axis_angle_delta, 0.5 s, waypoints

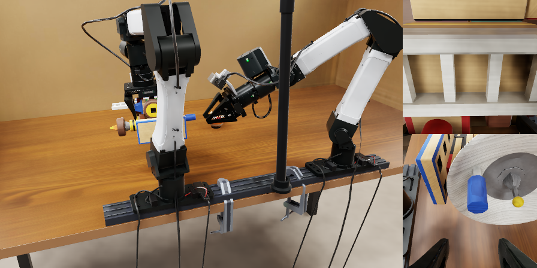R 141 102 164, 13 86 -49, 99 -15 -1, 40. L 194 263 172, 0 -7 -100, -15 -99 6, 63. Camera -722 420 517, 87 -30 -40, -33 -95 -1

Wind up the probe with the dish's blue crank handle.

right position: 1.9 -1.0 0.7; rotation: -0.59 -0.69 -0.41 6.1; gripper: 5.0
left position: -0.6 1.5 7.5; rotation: 0.24 -0.51 0.82 18.4; gripper: 2.3
